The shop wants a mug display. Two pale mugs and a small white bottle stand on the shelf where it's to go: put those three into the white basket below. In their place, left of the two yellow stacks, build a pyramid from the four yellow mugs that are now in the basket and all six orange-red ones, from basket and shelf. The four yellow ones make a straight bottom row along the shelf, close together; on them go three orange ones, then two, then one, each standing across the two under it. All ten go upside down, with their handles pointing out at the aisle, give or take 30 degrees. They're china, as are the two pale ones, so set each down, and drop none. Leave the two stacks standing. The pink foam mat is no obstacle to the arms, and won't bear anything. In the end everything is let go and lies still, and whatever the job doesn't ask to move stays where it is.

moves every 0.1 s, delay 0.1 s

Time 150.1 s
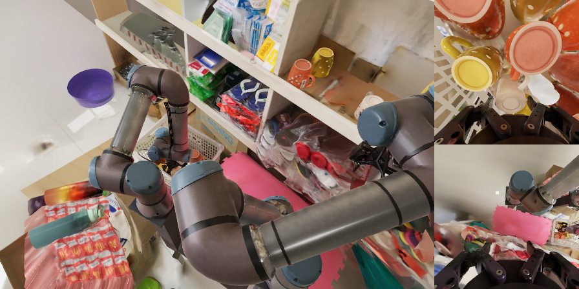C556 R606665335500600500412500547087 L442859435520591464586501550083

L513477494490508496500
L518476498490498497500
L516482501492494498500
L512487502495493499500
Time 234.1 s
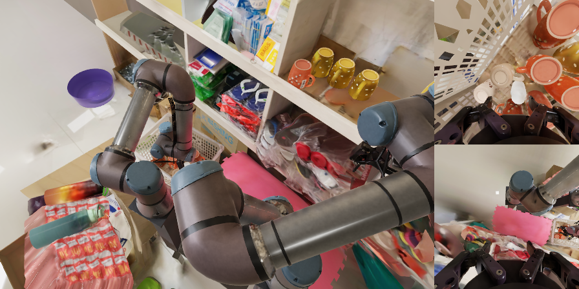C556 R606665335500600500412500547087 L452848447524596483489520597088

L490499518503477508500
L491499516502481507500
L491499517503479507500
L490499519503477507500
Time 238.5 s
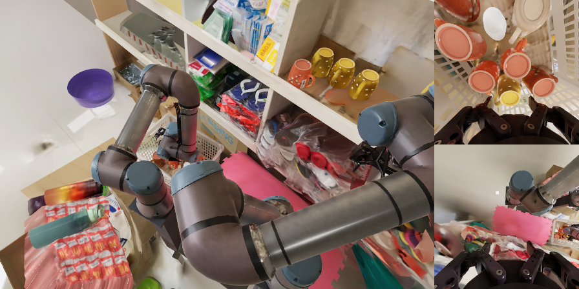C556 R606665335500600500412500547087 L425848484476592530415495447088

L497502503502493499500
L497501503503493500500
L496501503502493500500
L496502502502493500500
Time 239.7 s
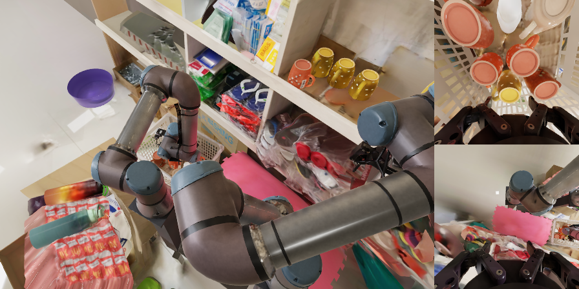C556 R606665335500600500412500547087 L423848486472591532425500434088

L499501500
hold
hold
L499509502
L497523505
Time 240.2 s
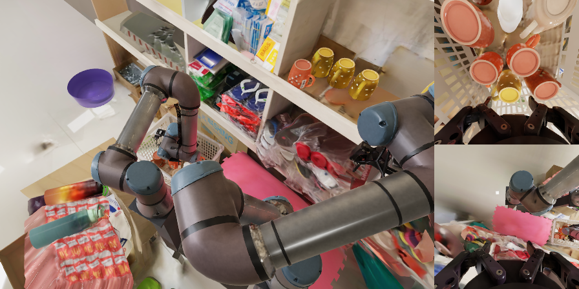C556 R606665335500600500412500547087 L423849486472591532425500434088

L496531507
L497527506
L498519504
L499511502
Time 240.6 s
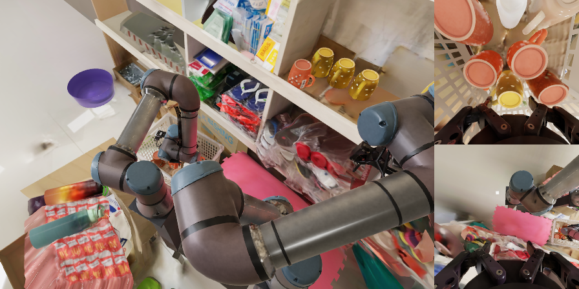C556 R606665335500600500412500547087 L422854487472591532425501434088

L500506500
L500503500
hold
hold
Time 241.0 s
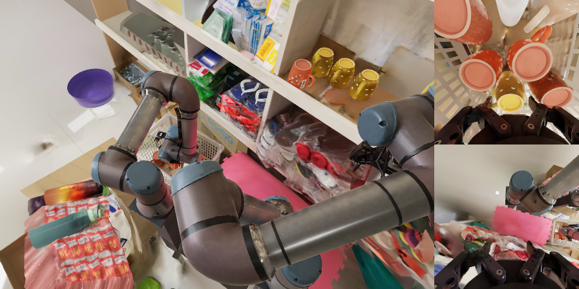C556 R606665335500600500412500547087 L421856488472591532425501434088

hold
hold
L500499500500500500460
L500499500500500500460
L500499500500500500460
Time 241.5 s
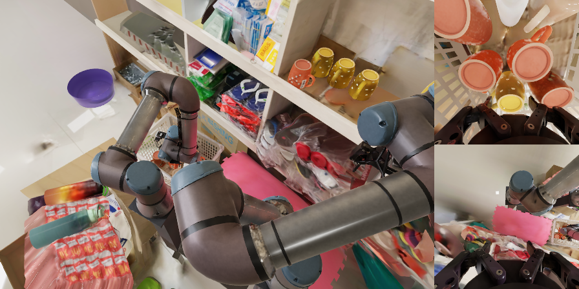C556 R606665335500600500412500547087 L422857488472591532425500434088

hold
L500499500500500500460
L500499500500500500460
L501492500500500501460
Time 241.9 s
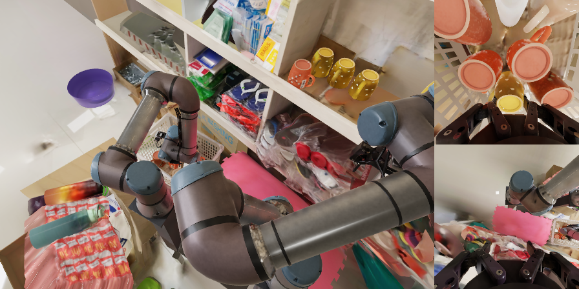C556 R606665335500600500412500547087 L421857487472591532425500434062

L501484501499501502460
L502477501499502503490
L503472500498503503490
L504468499498504504490
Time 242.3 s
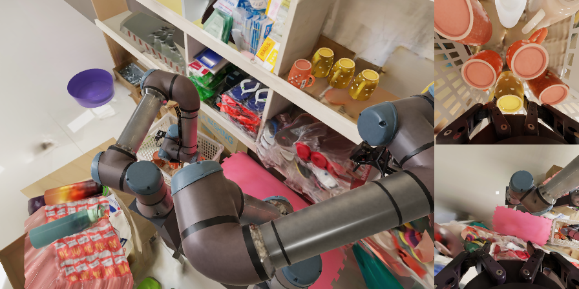C556 R606665335500600500412500547087 L422853487471591531425499434062

L504465498497505505490
L505460497496506505490
L506455496496507506490
L508451495495508507490
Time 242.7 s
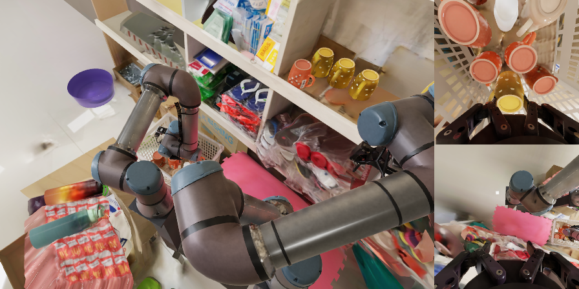C556 R606665335500600500412500547087 L423845487469590530422494437062

L509447494495509507490
L513439492494511508490
L516432490493513508490
L522424487492516507490
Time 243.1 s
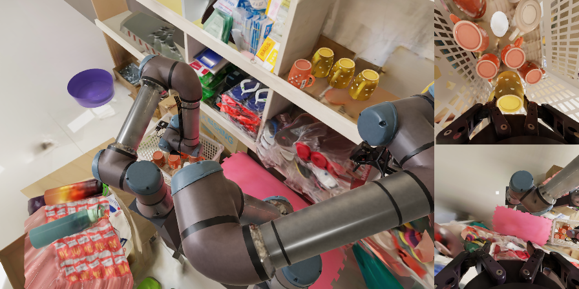C556 R606665335500600500412500547087 L425832485466590528418487444062

L527418485492518506490
L535417484492519504490
L529436488494515502490
L534438488494515500490
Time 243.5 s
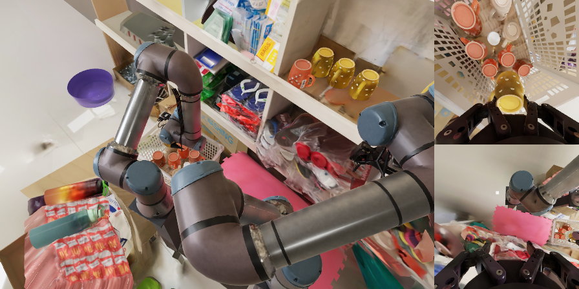C556 R606665335500600500412500547087 L431813482466590527412480457062

L539441489494515498490
L546438489494516496490
L554435489494517493490
L560433488495518491490
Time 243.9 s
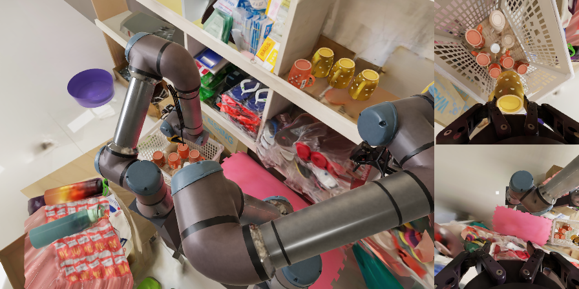C556 R606665335500600500412500547087 L440799480470592526407479469062

L548449491496514493490
L550448491497514492490
L553446491498515492490
L558439490499517491490
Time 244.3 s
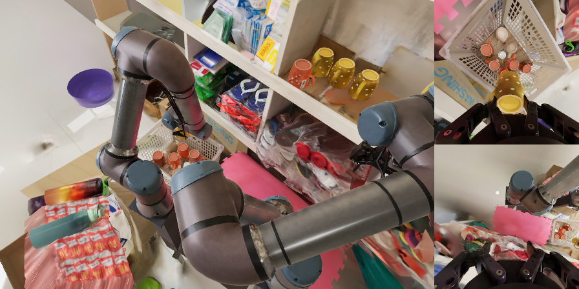C556 R606665335500600500412500547087 L453785478480594526403484483062

L562433489500519490490
L548447491500515492490
L548444490501515492490
L549442490501516492490
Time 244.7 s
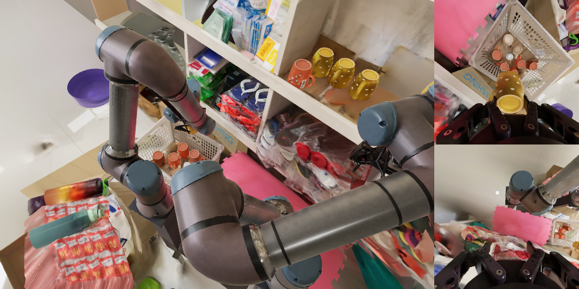C556 R606665335500600500412500547087 L467770476491596528400492496062

L554435488502518492490
L558429486503519492490
L546444489503515494490
L547442487504516493490
